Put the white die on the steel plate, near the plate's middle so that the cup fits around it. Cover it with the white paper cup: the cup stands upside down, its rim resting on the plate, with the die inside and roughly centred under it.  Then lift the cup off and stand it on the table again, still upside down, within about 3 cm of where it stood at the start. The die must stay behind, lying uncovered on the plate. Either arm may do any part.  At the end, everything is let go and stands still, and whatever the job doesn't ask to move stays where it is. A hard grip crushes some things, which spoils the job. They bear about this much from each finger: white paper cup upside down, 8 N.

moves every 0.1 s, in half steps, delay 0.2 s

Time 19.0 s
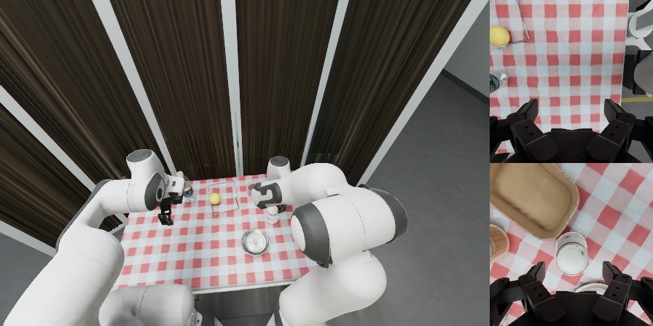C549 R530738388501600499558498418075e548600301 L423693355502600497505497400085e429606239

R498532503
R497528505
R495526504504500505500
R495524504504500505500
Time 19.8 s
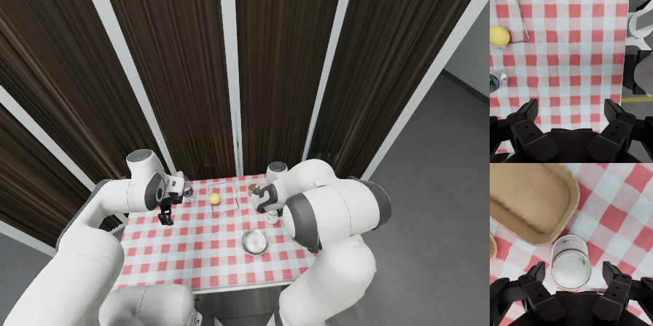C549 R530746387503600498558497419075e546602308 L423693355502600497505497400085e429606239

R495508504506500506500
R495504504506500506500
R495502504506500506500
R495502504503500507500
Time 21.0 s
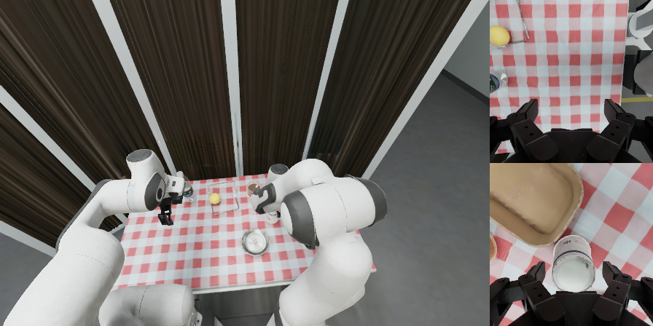C549 R530748388500600500558500419075e545602310 L423693355502600497505497400085e429606239

hold
R500498500500500500481
R499502502500500500481
R500502500500500500484
R500502500500500500493
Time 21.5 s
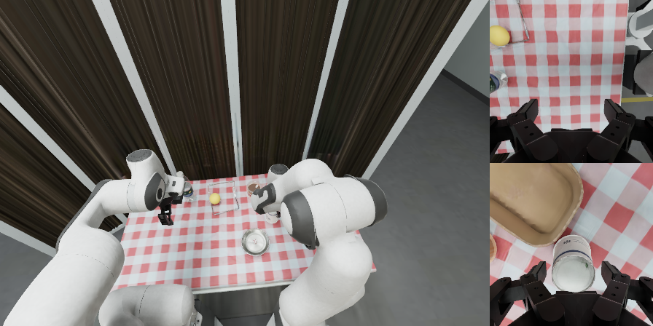C549 R530748388500600500558500419063e545602310 L423693355502600497505497400085e429606239

hold
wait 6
R499520502
R499522502
R500520500
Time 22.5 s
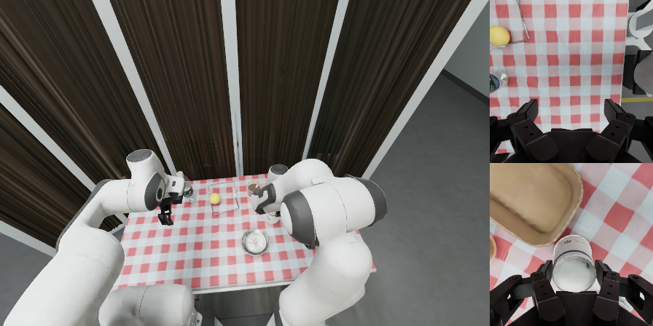C549 R530749388500600500558500419056e545602310 L423693355502600497505497400085e429606239

R500514500
R500512500
R500510500
R500508500
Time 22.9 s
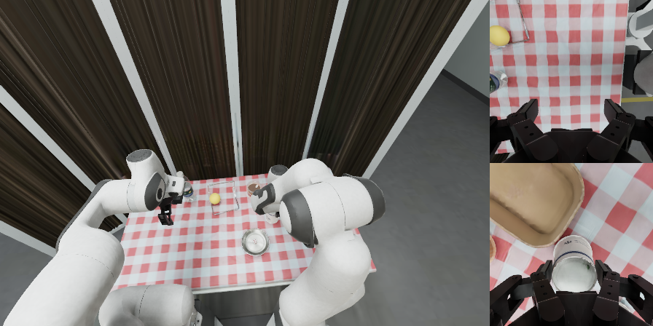C549 R530750388499600500558500419056e545603310 L423693355502600497505497400085e429606239

R500506500
R500506500
R500506500
R500504500
R500504500
hold
R500502500
hold
R500500500
hold
hold
R500498500
hold
R500500500
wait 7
R499472497
R498446496
R478424468
R458406441
R445418417
R442436401
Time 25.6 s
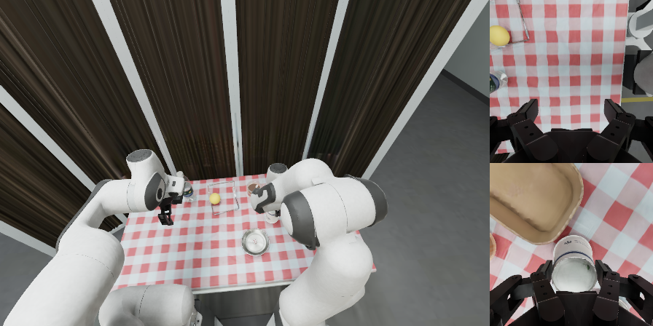C549 R528745387501600498558498419056e546601307 L423693355502600497505497400085e429606239

R446458394
R450472394
R454478399
R458480409
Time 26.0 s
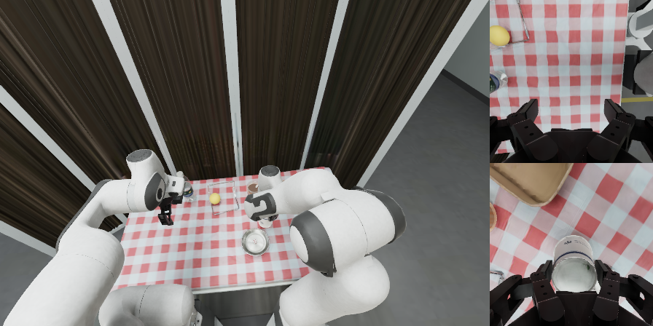C549 R518740374500600498558498419056e548599296 L423693355502600497505497400085e429606239

R469480428506502502500
R474482439506502502500
R479484449506502502500
R480488455505502503500
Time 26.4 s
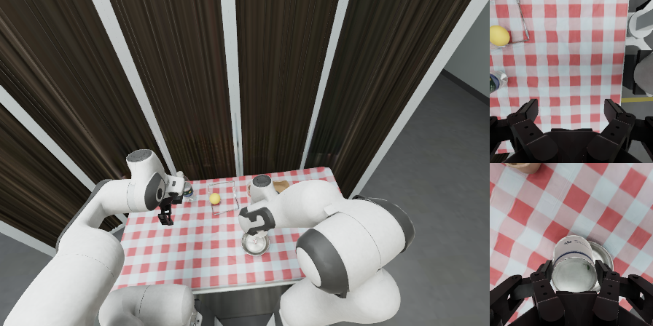C549 R512740364501600497559497419056e549598289 L423693355502600497505497400085e429606239

R482490459505502503500
R483490464507502504500
R484488470507504504500
R485488473507504504500
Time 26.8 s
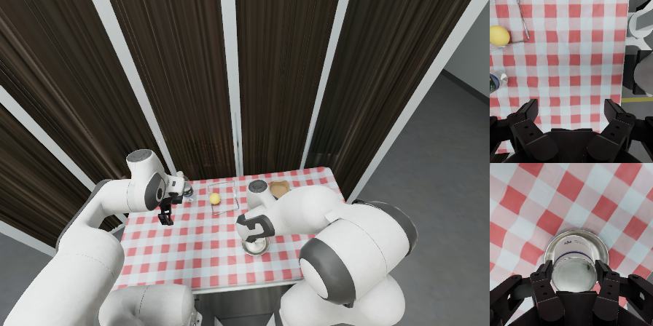C549 R509740359503600497559496419056e549598287 L423693355502600497505497400085e429606239

R485488473506502506500
R485488473506502506500
R485488476507502507500
R489486481507504507500
